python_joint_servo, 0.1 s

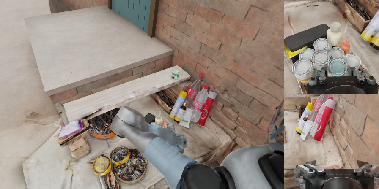R joints -110 78 72 136 17 -33 -39, 303 -334 232, 79 21 -58, 26 -97 0, 104. L joints 154 52 -77 -109 -119 -28 -56, 503 180 87, 68 7 -73, 13 -99 3, 49. Camera -143 393 1099, 72 -7 -69, -8 -100 1
right.servo_j([-1.919, 1.354, 1.261, 2.369, 0.302, -0.583, -0.684])
right.gripper.move(0.104)
left.servo_j([2.690, 0.902, -1.337, -1.896, -2.080, -0.497, -0.978])
left.gripper.move(0.049)

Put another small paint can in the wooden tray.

left.servo_j([2.716, 0.916, -1.335, -1.871, -2.076, -0.509, -0.967])
left.gripper.move(0.037)
